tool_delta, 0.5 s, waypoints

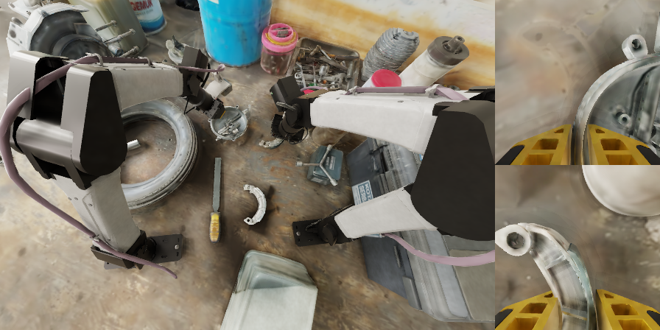R 155 497 306, 9 94 33, 96 1 -28, 23. L -82 507 404, 36 88 31, 74 -6 -67, 10. Camera 542, 5 94 35, 100 -5 0

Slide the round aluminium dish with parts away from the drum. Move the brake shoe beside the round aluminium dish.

R475506515499491498489 L503512506497502501490
